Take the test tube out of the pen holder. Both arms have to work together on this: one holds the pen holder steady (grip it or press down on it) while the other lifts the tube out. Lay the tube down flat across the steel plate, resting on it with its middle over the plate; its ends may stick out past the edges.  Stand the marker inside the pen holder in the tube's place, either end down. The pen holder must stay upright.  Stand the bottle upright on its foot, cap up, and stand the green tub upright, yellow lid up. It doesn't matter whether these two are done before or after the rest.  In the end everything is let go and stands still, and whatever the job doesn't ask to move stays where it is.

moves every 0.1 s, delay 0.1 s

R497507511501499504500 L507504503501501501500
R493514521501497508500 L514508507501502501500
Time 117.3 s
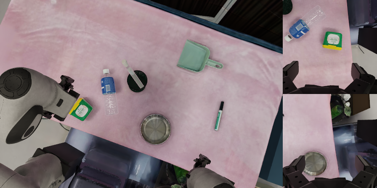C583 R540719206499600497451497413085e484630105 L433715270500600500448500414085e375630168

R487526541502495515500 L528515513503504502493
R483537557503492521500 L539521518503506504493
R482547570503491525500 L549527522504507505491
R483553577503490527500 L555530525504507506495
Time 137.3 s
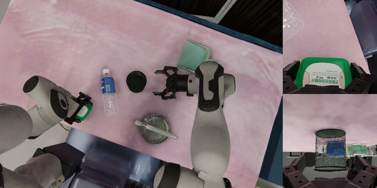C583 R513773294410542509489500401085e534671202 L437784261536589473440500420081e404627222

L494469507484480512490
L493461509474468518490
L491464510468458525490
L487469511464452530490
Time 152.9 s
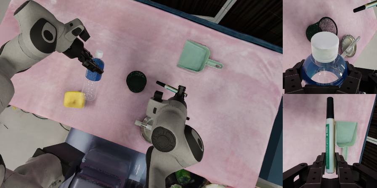C583 R536737278530583547513447584016e507626157 L459739303558573463533438429058e402628228

R440481551484455457490 L491510511538521471490
R447492550484460459490 L491519511539519474490
R452499549485464462490 L491525511538517476490
R463503543487472468490 L492528511533513481490
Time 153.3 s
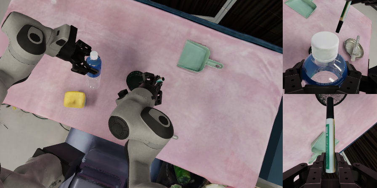C583 R514733291539576552453468582016e502627162 L458740306574562473496464407058e400628228

R472503538489478473490 L493529511528510486490
R482501531492484479490 L494526510522507491490
R488499526494488483490 L496521509517505494490
R496495519497494489490 L497514507511502497490
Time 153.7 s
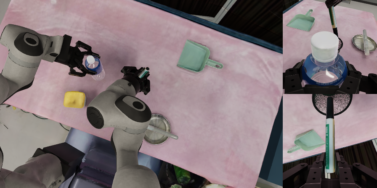C583 R503736299543572554428493569016e498631171 L456746308582554481482492402058e400630232

R501492514499498493490 L497509506506501500490
R503490510500501495490 L497506505503500501490
R504489508501502496490 L498504504
R504489507501502497490 L498504504
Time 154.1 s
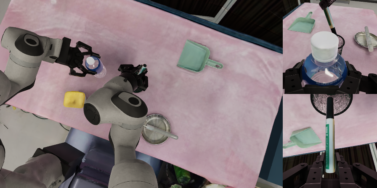C583 R502737302544571554424499564016e497632173 L456748308583553482479499402058e400631234

R503490506501502497490 L498504504
R502492505501502498490 L498504504
R501495503 L499503503
R501498502 L500503501
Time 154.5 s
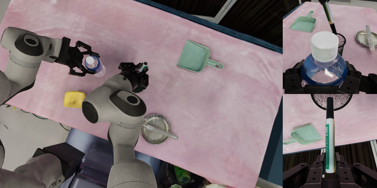C583 R503735303547570554424500565016e497632173 L456749309583554483480500402058e400631234

R501501500 L500502501
R501502500
R501502499
hold
